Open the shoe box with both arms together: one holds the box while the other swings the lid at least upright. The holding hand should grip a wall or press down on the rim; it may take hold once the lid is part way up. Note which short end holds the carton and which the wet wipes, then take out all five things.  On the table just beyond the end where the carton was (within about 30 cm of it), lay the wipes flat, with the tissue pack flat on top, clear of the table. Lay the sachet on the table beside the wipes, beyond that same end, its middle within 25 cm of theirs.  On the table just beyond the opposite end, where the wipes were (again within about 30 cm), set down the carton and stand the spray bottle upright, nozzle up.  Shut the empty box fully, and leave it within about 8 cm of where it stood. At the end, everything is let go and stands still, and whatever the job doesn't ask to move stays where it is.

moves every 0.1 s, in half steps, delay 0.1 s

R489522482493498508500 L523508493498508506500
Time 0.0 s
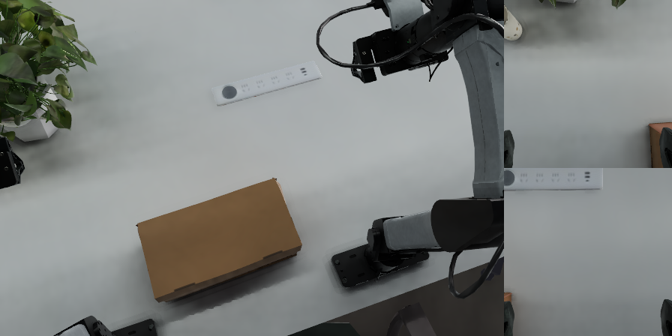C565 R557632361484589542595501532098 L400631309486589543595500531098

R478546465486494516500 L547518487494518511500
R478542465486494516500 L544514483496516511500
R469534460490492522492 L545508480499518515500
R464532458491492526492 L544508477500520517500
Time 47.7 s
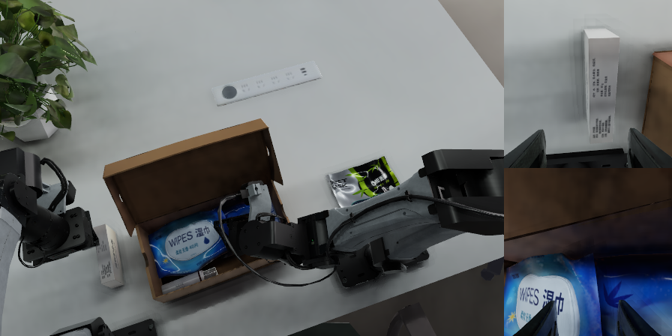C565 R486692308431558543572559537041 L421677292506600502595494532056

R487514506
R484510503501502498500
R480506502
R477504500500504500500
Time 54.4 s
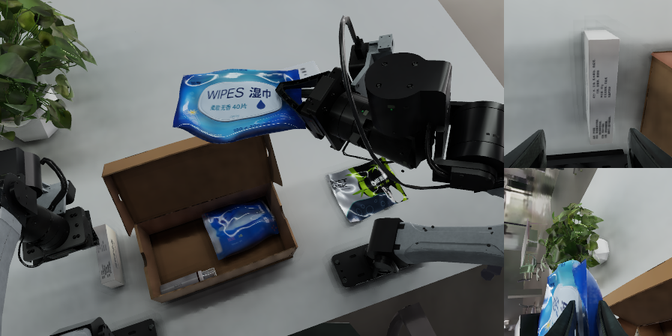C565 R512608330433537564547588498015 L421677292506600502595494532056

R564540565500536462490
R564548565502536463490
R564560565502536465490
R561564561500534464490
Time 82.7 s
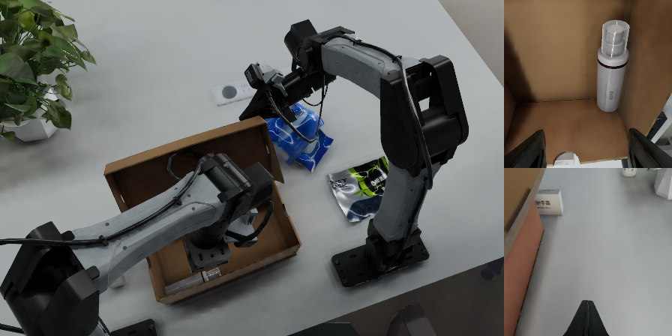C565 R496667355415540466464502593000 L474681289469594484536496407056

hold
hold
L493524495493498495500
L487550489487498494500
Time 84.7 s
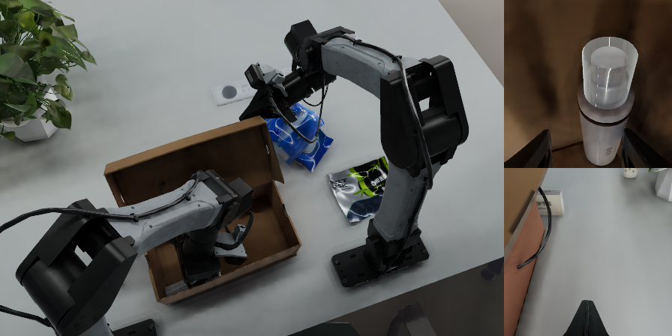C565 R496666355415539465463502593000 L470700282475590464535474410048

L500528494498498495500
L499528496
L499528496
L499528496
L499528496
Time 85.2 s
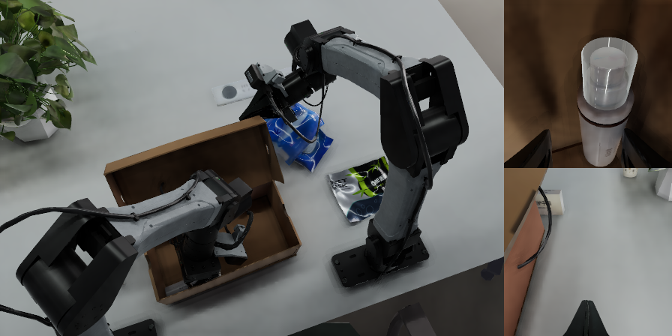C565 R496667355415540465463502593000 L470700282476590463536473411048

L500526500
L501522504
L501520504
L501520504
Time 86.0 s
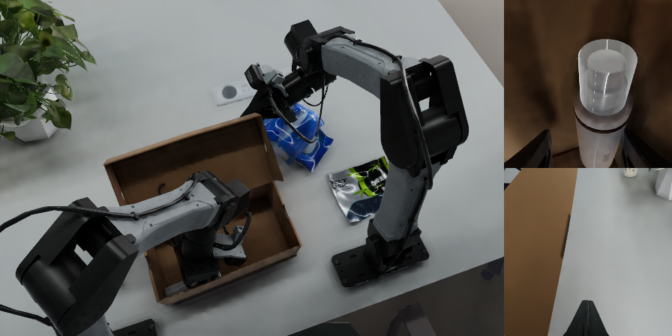C565 R496667355415540465463502593000 L470701281478590461537471412048

L501520504
L501520504
L501520504
L499518508503504499500
L498518512504506499500
L497518516508506501500
L495518520512506502500
L495518521514506503500
L493518525516504503500
L492518525516504503500
L493518525516504503500
L493518525516504503500
L493518525516504503500
L493518525516504503500
L493518525516504503500
L493518525516504503500
L493518525516504503500
L493518525516506503500
L493518525516506503500
L493518525516504503500
L493518525516504503500
L493518525516504503500
L495510520510504501500
L497504516504504499500
L495500521506506500500
L493496527508506501500
L491496531508504501500
L489494537510504501500
L489492538510504501500
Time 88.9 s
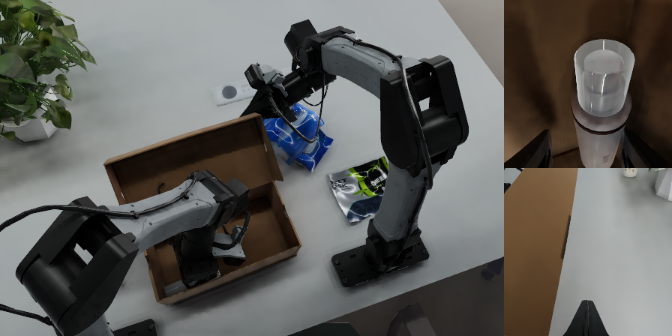C565 R496667355415540465463502593000 L469701281478589461536470411048

L492490542510504501500
L493488538510504501500
L495486534508502501500
L497476527508502501504
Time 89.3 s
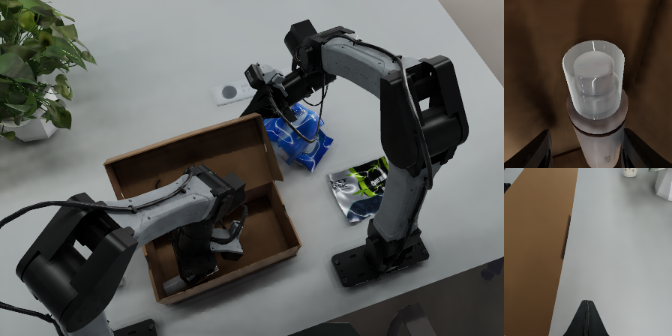C565 R496667355415540465463502593000 L468701284477590462535472411048

L498468523506502500505
L501468509
L501470496
L500470487499502502500
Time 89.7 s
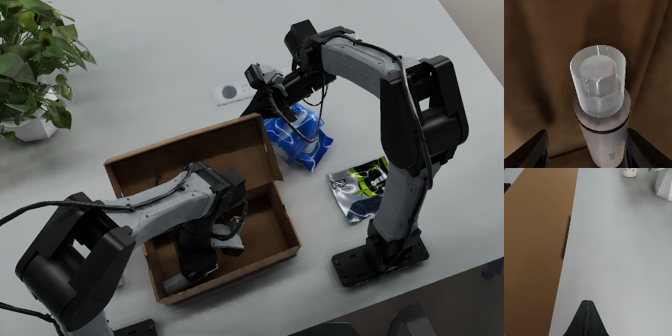C565 R496667355415540465463502593000 L468700286478591464535473410052

L499470485
L500474483497500501500
L500478481
L500480477496498501500
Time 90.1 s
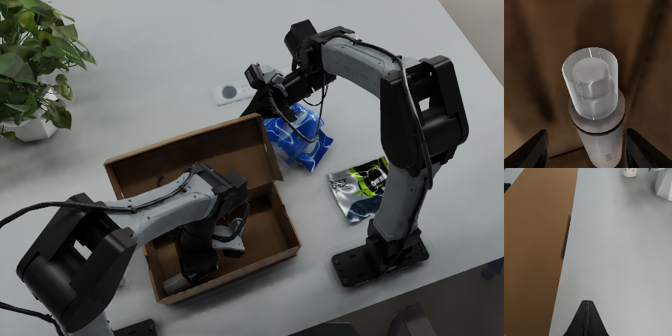C565 R496667355415540465463502593000 L469700286477591465534473410052

L500482477
L500480481
L501478485
L502478488
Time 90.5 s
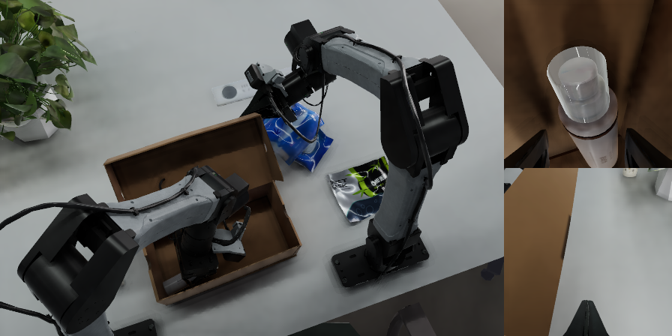C565 R496667355415540465463502593000 L469701284476590464533473410052

L502478488
L502478488
L502478488
L501482492
L500488494
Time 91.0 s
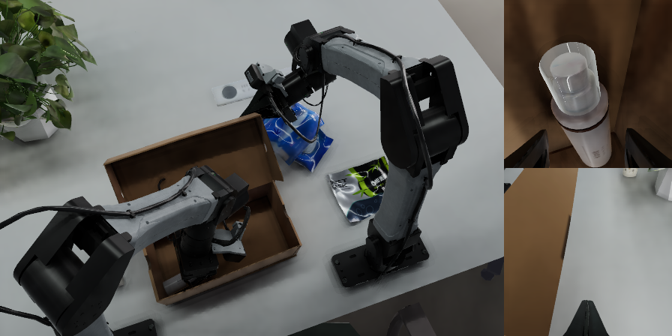C565 R496667355415540465463502593000 L469699283477590463534472410052

L499496497
hold
hold
hold
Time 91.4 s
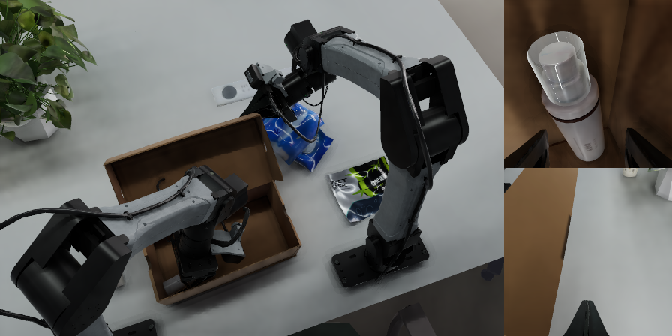C565 R496667355415540465463502593000 L469698282477590462535471411052

L503500503
L501500503
L501500503
L501500503
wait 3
L501506504504494501500
L499514504508486503500
L498520506511480504500
L498526506513478505500
L497530508513480505500
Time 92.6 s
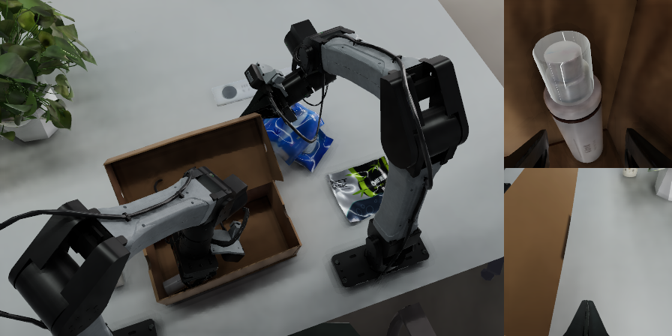C565 R496667355415540465463502593000 L469699282478590463540474412052

L499526508512484502500
L499526510512490502500
L498526512512494502500
L498528512512498502500
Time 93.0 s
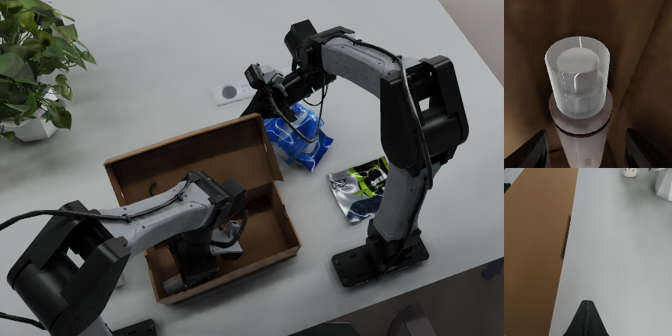C565 R496667355415540465463502593000 L468701282479591464547477415052

L498524512509500503500
L496520511508500503500
L496516511508500503500
L495516509508502503500
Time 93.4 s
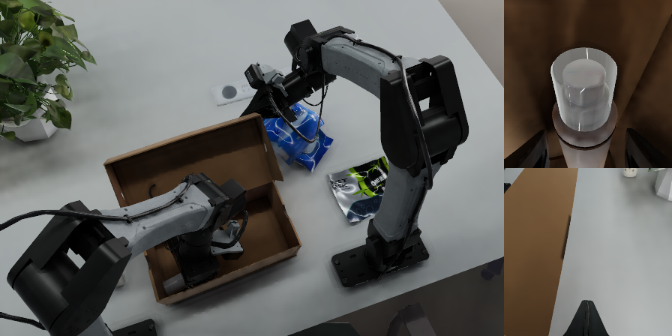C565 R496667355415540465463502593000 L469702282480592465548479415052

L493516508507502505500
L493516508505502504500
L494512506505502504500
L496510505
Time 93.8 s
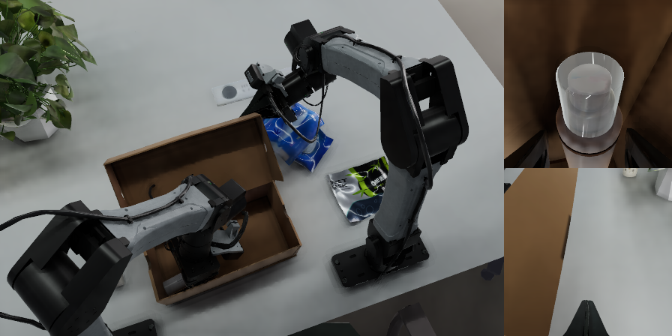C565 R496667355415540465463502593000 L469703283480592467548480414052

L497508503
L497504501
L498504499
L498504499
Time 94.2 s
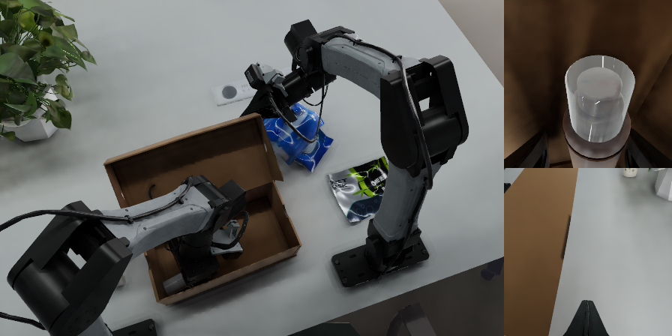C565 R496667355415540465463502593000 L468703283479593469548482414052

L498504499
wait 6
L500504500500500500495
L500504500500500500495
L500502500498500499492
L501502498498498499492
L501500496496498499492
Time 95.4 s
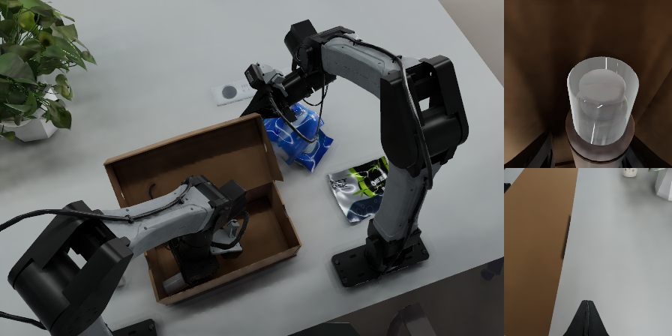C565 R496667355415540465463502593000 L468704284477593470547484413044

L502500494496498499492
L505500493495498496492
L505498493495498496492
L506482496498496495492
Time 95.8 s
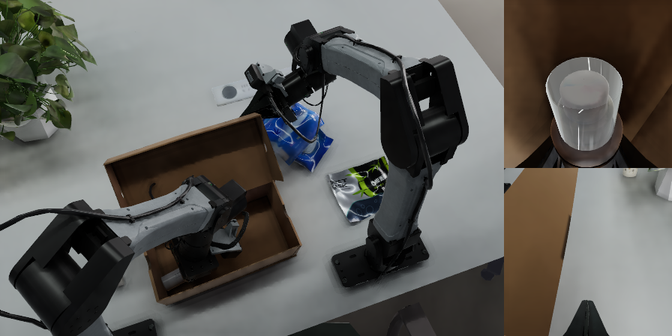C565 R496667355415540465463502593000 L467704285476593471547485413032

L508466501498496495492
L509446505502498494495
L509428511505498493495
L509402511511500491506
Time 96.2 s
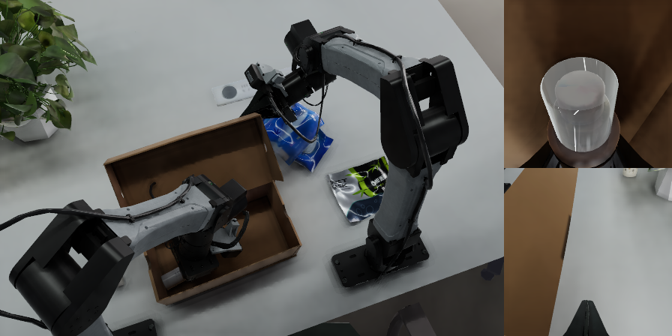C565 R496667355415540465463502593000 L468703285476593471547485413030

L503380510517504489500
L497362503524510487500
L490356499525514488500
L483354494527518488500
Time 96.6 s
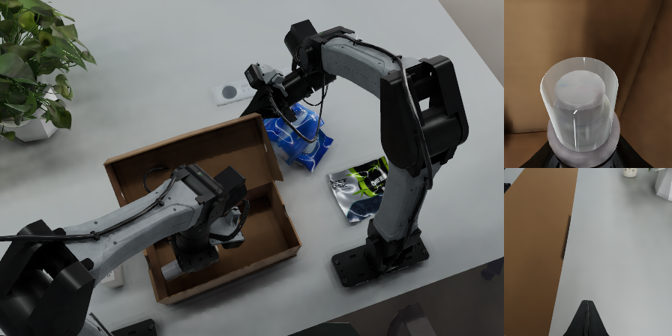C565 R496667355415540465463502593000 L470690288483596480545490411030

L482354492529520491500
L482392492521518495500
L482428492513512498500
L481460493506508502500
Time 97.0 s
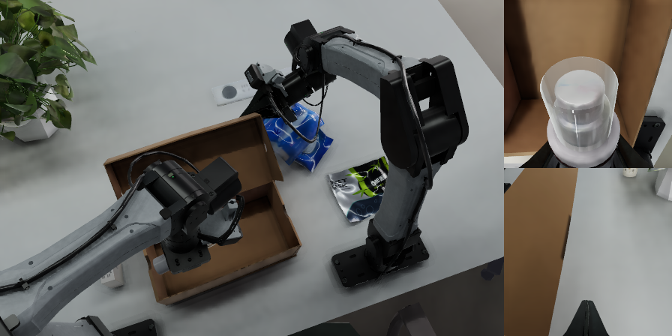C565 R496667355415540465463502593000 L470674287488599493540498408030

L486468497504508501500
L490468499507508498500
L491468501507506498500
L495472502508504496500
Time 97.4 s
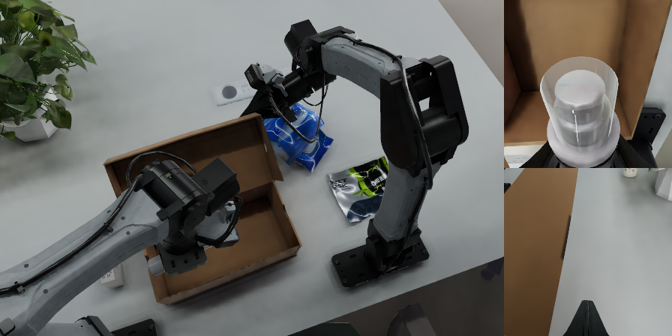C565 R496667355415540465463502593000 L468673287485599492538499407030

L497478501506504496500
L498488499
hold
hold
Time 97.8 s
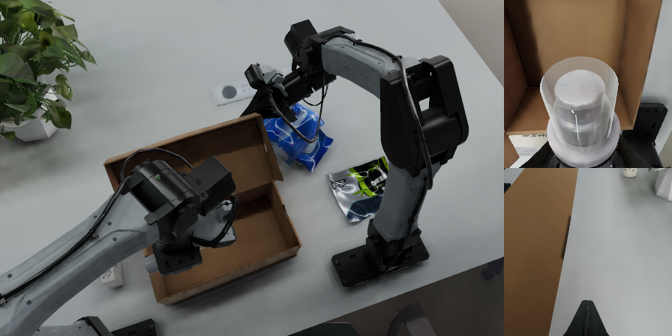C565 R496667355415540465463502593000 L467670287487599495536500407030

hold
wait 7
L480498508507492492500
L459494513514486484500
L437494518521480476500
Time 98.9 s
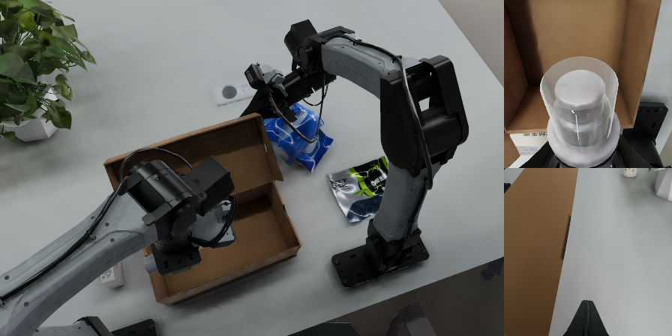C565 R496667355415540465463502593000 L466669287489599497537501407030

L424498518525478471500
L429506522528478469500
L438508525530480468500
L450510529531482466500
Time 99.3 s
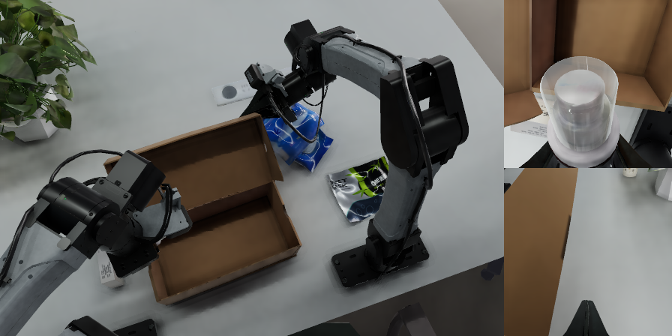C565 R496667355415540465463502593000 L451666289500599511553509416030

L455510533533484467500
L457512538535484466500
L458512541537486466500
R511496487 L460514543540486465500
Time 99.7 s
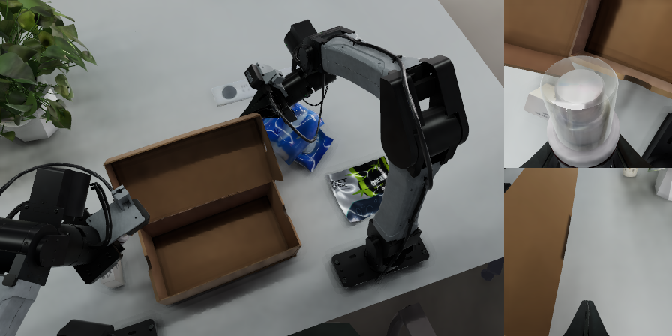C565 R496667355415540465463502593000 L438667291509596527569514429030

R522494474 L461512546543488466500
R529474453 L460512548545490467500
R533450435 L460510550547492468500
R529440447 L475504547540500476500
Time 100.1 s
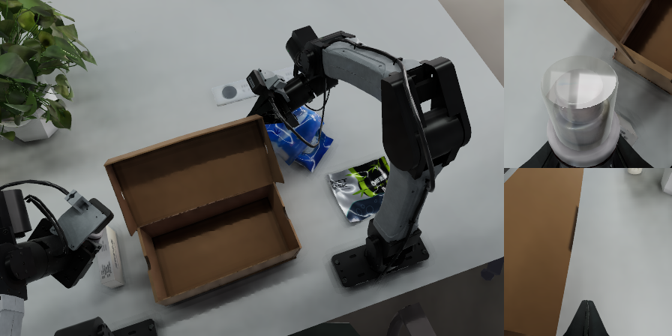C565 R498667351416540464463504593000 L427670293515589543582513445030

R530442438504500499500 L475504547543500479500
R534454427502502494500 L468508544546498478500
R532468433499502491500 L468510538539496480500
R532468426502502488500 L464510538543496479500
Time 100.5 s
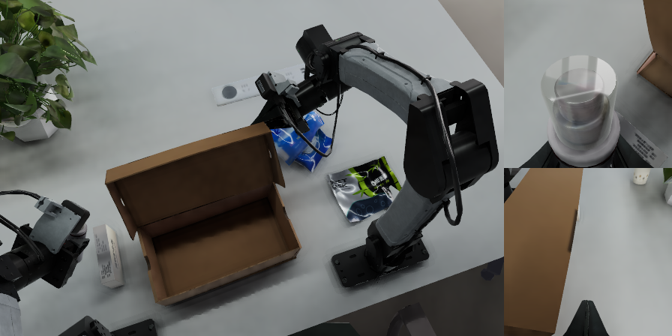C565 R501659343415540466462499593000 L420672295517580557589512456030

R533472423501502484500 L462510542545496480500
R529484428497502484500 L465512534541496480500
R532490420500500481500 L463514534543494481500
R533500416499502478500 L463516534549492481500
